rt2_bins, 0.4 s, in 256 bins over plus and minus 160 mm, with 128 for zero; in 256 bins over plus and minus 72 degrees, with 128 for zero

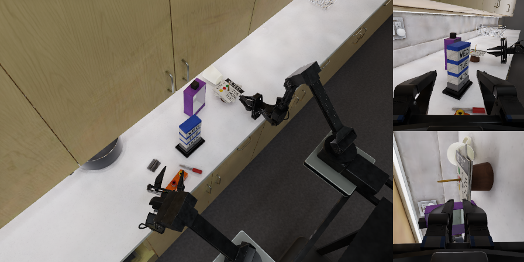R 487 -317 89, 98 -5 -18, -18 1 -98, 11. L 404 213 196, 51 -86 11, -86 -51 0, 64. Camera 29 487 1264, 35 -37 -86, -71 -70 1

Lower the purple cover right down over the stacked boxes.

0 143 153 165 94 131 135 50 128 128 128 128 128 128 1
